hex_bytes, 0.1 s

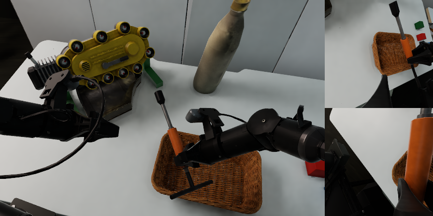R 59 547 260, -66 75 7, 70 57 44, 24. L -119 425 266, 66 70 28, 75 -56 -35, 67. Camera 715, 1 79 61, 100 -2 0

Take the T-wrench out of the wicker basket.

82D7A680385E85491BFFF84383989A7957BA76C568
